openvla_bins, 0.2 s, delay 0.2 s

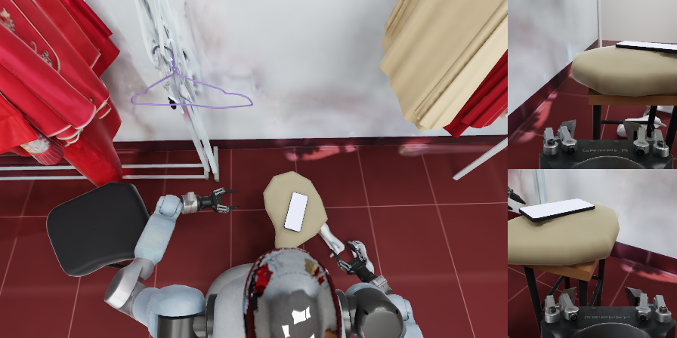R 353 320 1187, -42 -53 74, 87 -47 16, 66. L -72 132 1278, 90 -6 43, 24 90 -38, 66. Camera 1631, 0 -39 -92

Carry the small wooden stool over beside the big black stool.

123 134 140 133 124 131 162 142 130 144 129 130 135 162
